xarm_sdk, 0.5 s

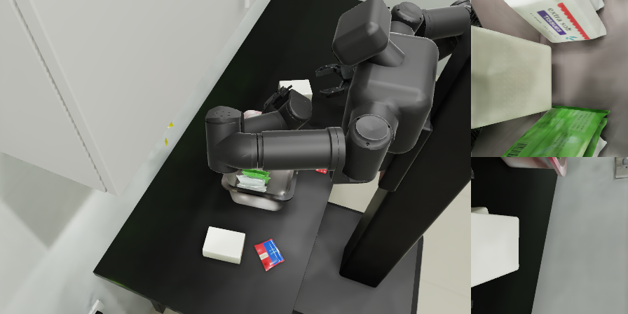R 212 -368 121, 87 39 -30, 41 -91 0, 105. L 329 24 149, 46 7 -89, -14 99 0, 85. Camera 59 803 1167, 23 -55 -80, -92 -39 1
right.set_servo_cartesian([212.4, -367.8, 121.4, 179.6, -72.7, 24.7])
right.set_gripper_position(830)
left.set_servo_cartesian([329.5, 23.5, 149.2, 179.7, 27.7, -171.8])
left.set_gripper_position(667)

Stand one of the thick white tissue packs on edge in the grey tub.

right.set_servo_cartesian([219.6, -369.5, 113.0, 179.2, -72.8, 25.4])
right.set_gripper_position(835)
left.set_servo_cartesian([330.3, 22.6, 141.9, 179.6, 27.7, -172.0])
left.set_gripper_position(492)
